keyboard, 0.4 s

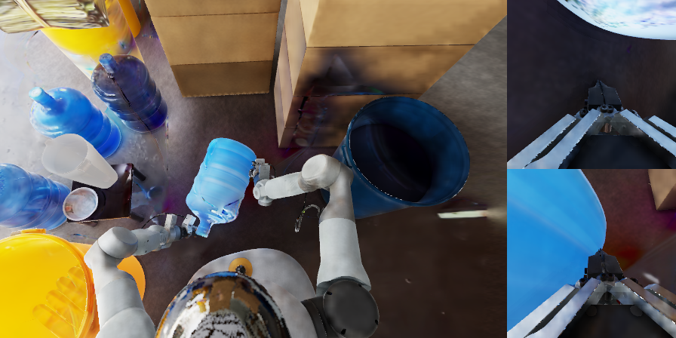R 34 1205 463, -13 74 67, 99 14 4, 0. L -215 1335 152, 64 75 18, 76 -57 -33, 0. Camera 1352, 2 94 34, 100 -2 0

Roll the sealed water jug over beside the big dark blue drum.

L> j1
